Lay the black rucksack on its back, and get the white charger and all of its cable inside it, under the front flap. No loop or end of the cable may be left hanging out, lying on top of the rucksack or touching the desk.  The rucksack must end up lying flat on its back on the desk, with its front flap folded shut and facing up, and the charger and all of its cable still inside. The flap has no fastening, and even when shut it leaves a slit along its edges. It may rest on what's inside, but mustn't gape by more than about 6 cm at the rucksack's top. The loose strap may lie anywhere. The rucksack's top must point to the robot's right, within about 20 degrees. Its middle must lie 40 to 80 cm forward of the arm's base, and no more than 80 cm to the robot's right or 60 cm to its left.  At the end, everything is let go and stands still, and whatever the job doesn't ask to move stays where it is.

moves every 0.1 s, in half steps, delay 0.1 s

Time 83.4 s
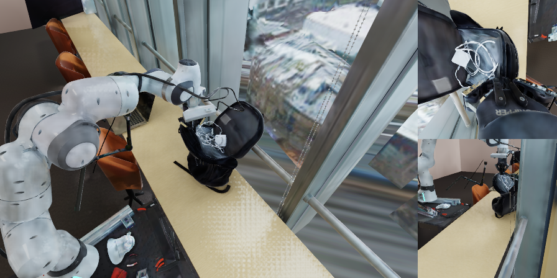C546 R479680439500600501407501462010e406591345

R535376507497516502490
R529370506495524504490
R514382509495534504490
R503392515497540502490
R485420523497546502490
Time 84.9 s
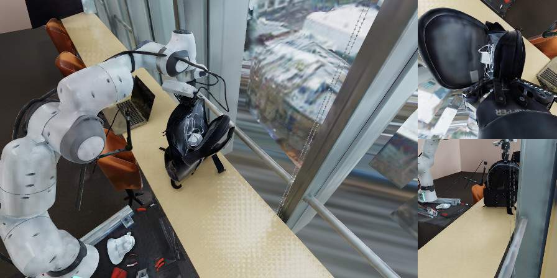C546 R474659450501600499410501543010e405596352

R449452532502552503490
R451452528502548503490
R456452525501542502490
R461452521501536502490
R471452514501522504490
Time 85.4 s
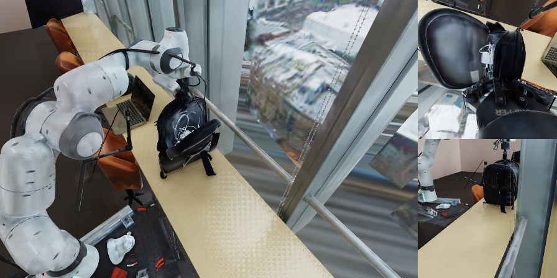C546 R467659455501600500429501570010e403596354

R474452512501518504490
R477452509501518504490
R474452509502520503490
R469452512501520502490
R469452512501518502490
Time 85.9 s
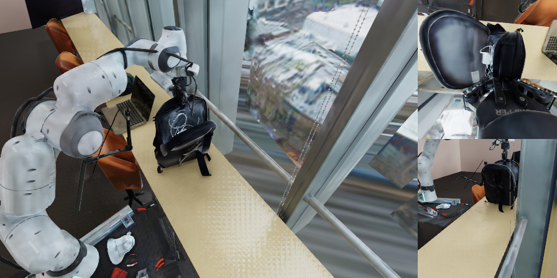C546 R465659458501600499440501580010e402596355

R473452510501512502490
R479454505502506503490
R484454502
R486454501
R486454501
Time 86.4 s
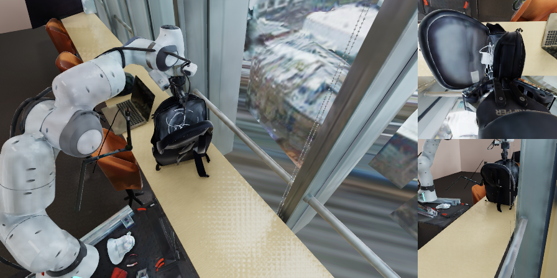C546 R463659459501600500446501584010e401596356

R484454502
R486458501
R489468498
R495482496
R498494494
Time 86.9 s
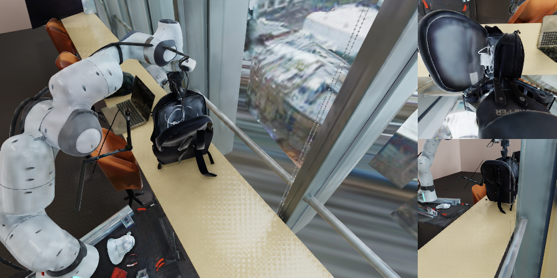C546 R461653460500600501447500585010e401596356

R501502494
R501504494
R500504497
hold
hold
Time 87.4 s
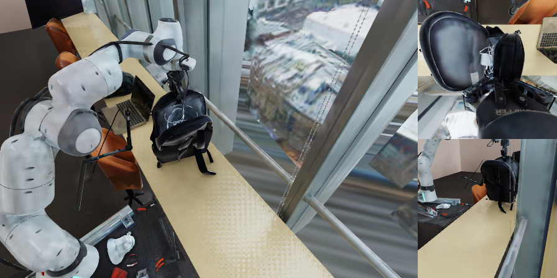C546 R461652459500600500445500584010e400596356

hold
hold
hold
hold
hold
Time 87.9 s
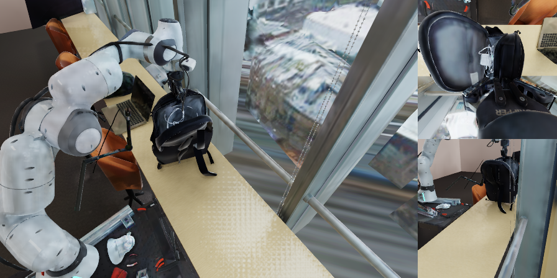C546 R461653459500600500445500584010e400596356

hold
hold
hold
hold
hold
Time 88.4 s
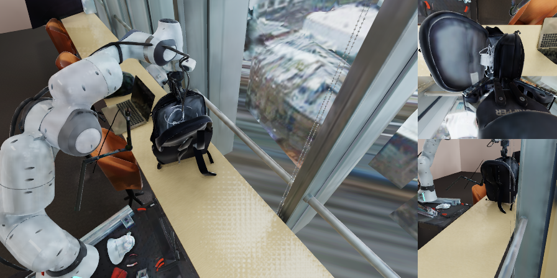C546 R461653459500600500445500584010e400596356

hold
hold
hold
hold
hold
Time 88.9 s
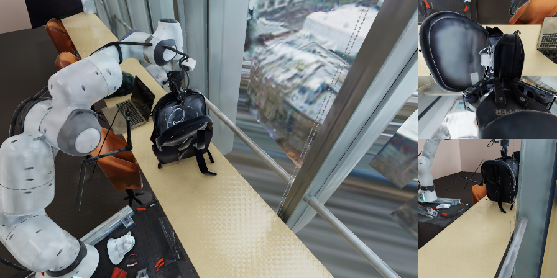C546 R461653459500600500445500584010e400596356

hold
hold
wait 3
R514510478
R529522454
R526520454
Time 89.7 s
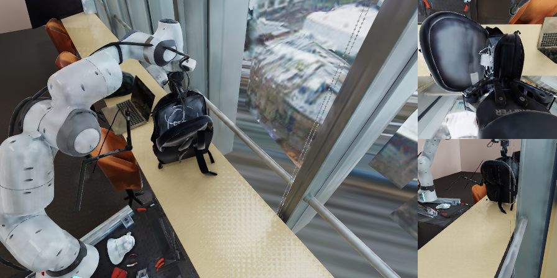C546 R462654458500600501446500584010e400595355

R533522439
R534524431
R525518442
R529516434
R532518428
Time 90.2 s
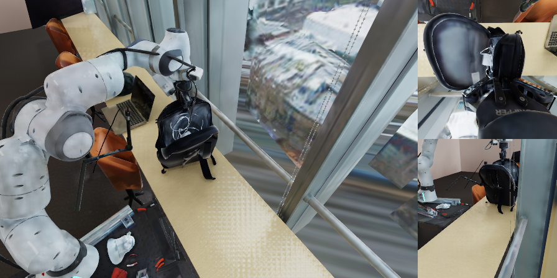C546 R469657448500600501446500584010e400591349

R531520430
R536524424
R540524422
R536524430
R538520423
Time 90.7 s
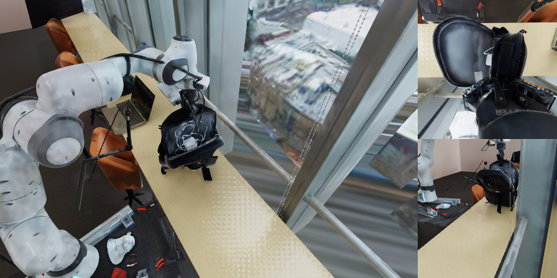C546 R476659435500600501446499584010e400587342

R543516419
R539512425
R542512422
R542514422
R538514430
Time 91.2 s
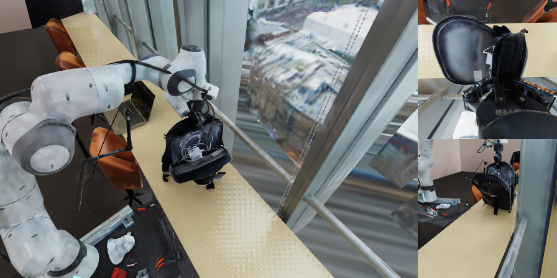C546 R484662421500600500446500584010e399584337

R542516428502498503490
R543518427505498504490
R542518432505498504490
R544524428509498506490
R546528424511498509490
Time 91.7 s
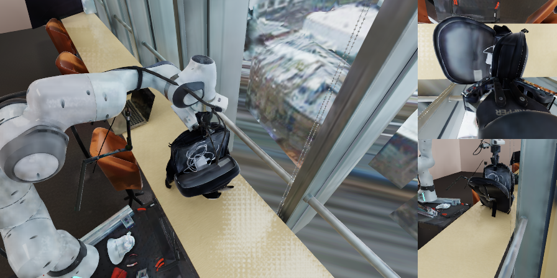C546 R492663408499600503446496584010e399583332

R541530431511500509490
R546536427514500509490
R549540428515500511490
R545540436515500511490
R546544434517500513490
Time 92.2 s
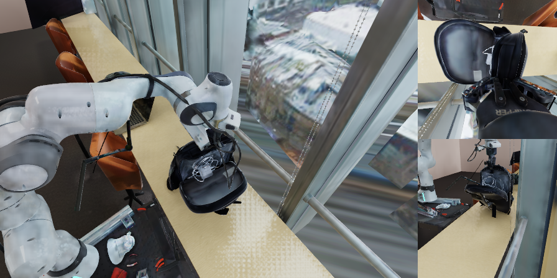C546 R499666395493599513445485582010e401582327

R552548435519502513490
R551548444517502513490
R555554443517502513490
R555558443518500514490
R551558451516500515490
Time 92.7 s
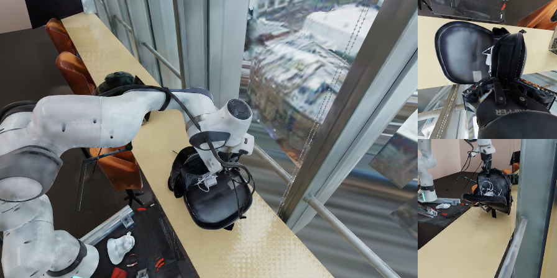C546 R506671382486596525447471580010e405583323

R550562449517500517490
R552566450519500519490
R547558459517500517490
R548566460519500519490
R546572464520500520490
